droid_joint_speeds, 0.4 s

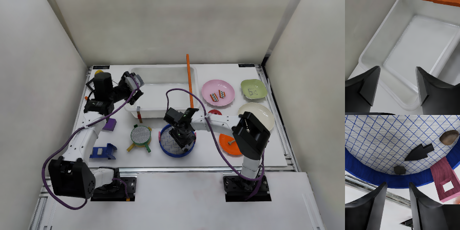R joints 56 105 73 -51 1 19, 177 -29 55, 10 8 -99, 61 -80 -1, 35. L joints -6 69 59 -13 36 40, 362 183 276, 68 -67 -31, -73 -55 -41, 57. Camera -201 36 959, 52 0 -85, -1 -100 0

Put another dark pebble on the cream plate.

[0.00, 0.08, -0.11, 0.18, 0.00, 0.00, 0.59, 0.00, 0.00, 0.00, 0.00, 0.00, 0.00, 0.34]
